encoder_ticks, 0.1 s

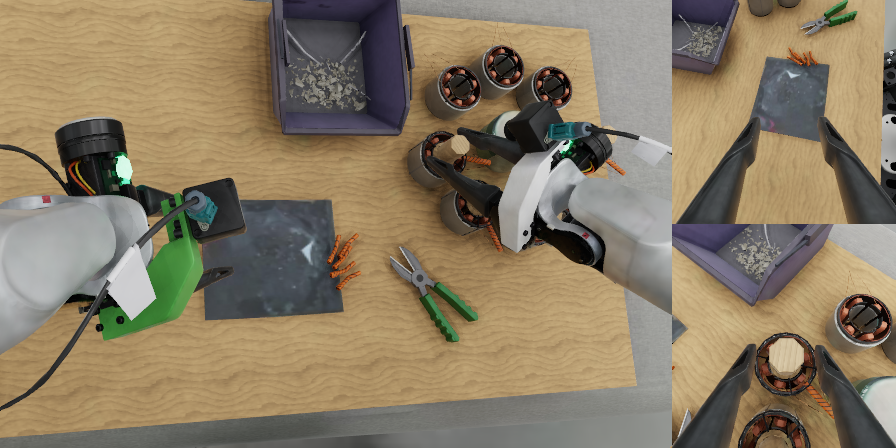R joints -66 -44 102 21 78 1 -5, 353 -147 72, 62 49 -61, 62 -78 1, 40. L joints -93 50 -125 -6 -65 -18 -9, 263 89 140, 13 -78 -62, -99 -17 1, 40. Camera 161 202 712, 18 -33 -93, -10 -94 32
1299,1543,3204,2288,2933,2061,1991,40,985,2616,620,1980,1307,1839,1951,40

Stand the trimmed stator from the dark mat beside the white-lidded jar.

1293,1528,3205,2263,2932,2056,1997,41,985,2616,620,1980,1307,1839,1951,41
